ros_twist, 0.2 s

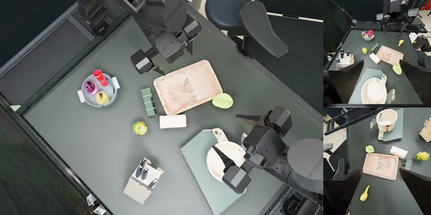R -38 -111 203, -7 56 -83, 96 -20 -21, 86. L 27 109 275, 5 -76 -65, -100 -7 1, 86. Camera 150 24 756, -12 -13 -98, -70 72 -1

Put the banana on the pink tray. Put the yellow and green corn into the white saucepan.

right_twist: {linear: {x: -0.220, y: -0.075, z: -0.179}, angular: {x: -0.88, y: 0.39, z: -0.21}}
right_gripper: {position: 0.086}
left_twist: {linear: {x: 0.000, y: 0.000, z: 0.000}, angular: {x: 0.00, y: 0.00, z: 0.00}}
left_gripper: {position: 0.086}
